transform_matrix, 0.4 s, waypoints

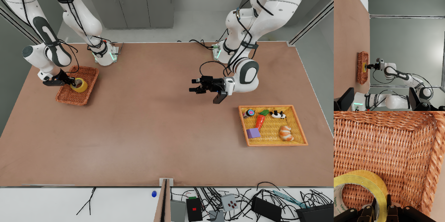R 281 -736 44, 1 0 -100, 2 -100 0, 18. L 455 144 310, 2 -100 0, 0 0 100, 89. Camera 822 23 938, -33 -1 -94, 0 100 -1
right matrix: 1.000 0.018 0.007 0.281 0.018 -1.000 0.000 -0.736 0.007 0.000 -1.000 0.044; gripper: 0.018
left matrix: 1.000 0.003 0.018 0.455 0.018 0.004 -1.000 0.144 -0.003 1.000 0.004 0.310; gripper: 0.089

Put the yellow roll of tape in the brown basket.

right matrix: 1.000 0.019 -0.003 0.281 0.019 -1.000 0.001 -0.735 -0.003 -0.001 -1.000 0.055; gripper: 0.038
left matrix: 1.000 0.003 0.020 0.456 0.020 0.005 -1.000 0.144 -0.003 1.000 0.005 0.310
